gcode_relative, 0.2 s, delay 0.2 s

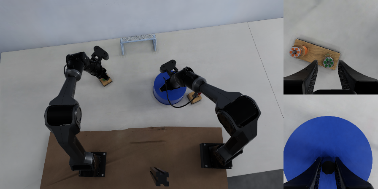R 347 -117 93, 26 13 -96, 44 -90 0, 21. L 433 229 104, 23 -20 -95, -68 -74 -1, 37. Camera -11 44 991, 33 -1 -95, -7 -100 -1

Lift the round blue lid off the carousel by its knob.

T1 G91 G1 X0.2 Y0.1 Z16.7 A0.0 B0.0 C0.0 S7.0
T2 G91 G1 X0.0 Y0.0 Z0.0 A0.0 B0.0 C0.0 S37.8
